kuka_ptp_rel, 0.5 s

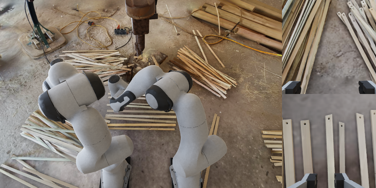R joints 29 37 16 -114 -17 149 17, 426 220 58, 0 1 -100, 100 -9 0, 23. L joints 24 11 11 -131 -3 141 -8, 437 511 186, -1 1 -100, 100 -2 -1, 78. Camera -189 29 1140, 54 3 -84, 2 -100 -2

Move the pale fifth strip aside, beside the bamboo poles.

R: PTP_REL {A1 -0.02, A2 0.90, A3 -0.06, A4 0.27, A5 -0.59, A6 0.54, A7 0.23}
R: GRIP(24.1)
L: PTP_REL {A1 -0.06, A2 -0.04, A3 0.02, A4 -0.12, A5 -0.08, A6 0.18, A7 0.03}
